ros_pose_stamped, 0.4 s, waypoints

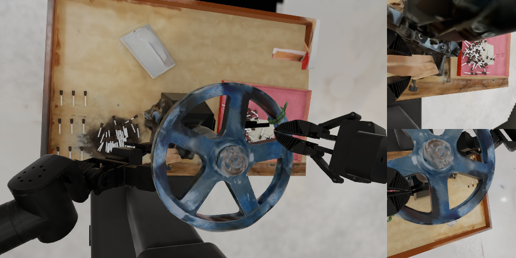R 393 -94 448, 9 42 -90, 98 -21 -1, 0. L 285 57 108, 0 -71 -71, -100 1 -1, 29. Camera 460 204 905, -12 -29 -95, 3 -96 29
right_pose: {position: {x: 0.3931, y: -0.0937, z: 0.4482}, orientation: {x: -0.760, y: -0.612, z: -0.169, w: 0.140}}
right_gripper: {position: 0.0000}
left_pose: {position: {x: 0.2850, y: 0.0569, z: 0.1084}, orientation: {x: 0.650, y: -0.656, z: 0.272, w: 0.271}}
left_gripper: {position: 0.0287}

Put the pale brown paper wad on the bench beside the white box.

right_pose: {position: {x: 0.3931, y: -0.0938, z: 0.4483}, orientation: {x: -0.760, y: -0.612, z: -0.169, w: 0.140}}
left_pose: {position: {x: 0.3160, y: 0.1317, z: 0.1073}, orientation: {x: 0.652, y: -0.655, z: 0.273, w: 0.269}}
left_gripper: {position: 0.0164}
